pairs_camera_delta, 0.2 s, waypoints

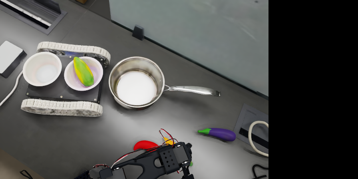R 134 217 613, 15 44 89, 71 -67 21, 69. Camera 667, 3 -35 -93

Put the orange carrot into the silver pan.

position x=-3 y=-4 z=+8 rotation rx=+0.2 ry=-0.6 rz=+0.5 grip=+1
